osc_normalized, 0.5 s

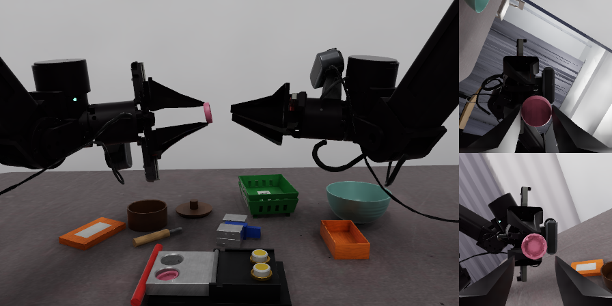R 339 -49 228, 16 99 6, 90 -12 -42, 38. L 344 9 228, 19 -98 6, 45 14 88, 29. Camera -224 4 307, 97 -7 -23, -7 -100 0

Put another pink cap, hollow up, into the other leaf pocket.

[0.017, 0.123, 0.005, 0.008, 0.024, 0.025, 0.14, -0.001, 0.000, 0.003, 0.000, 0.000, 0.000, 0.40]
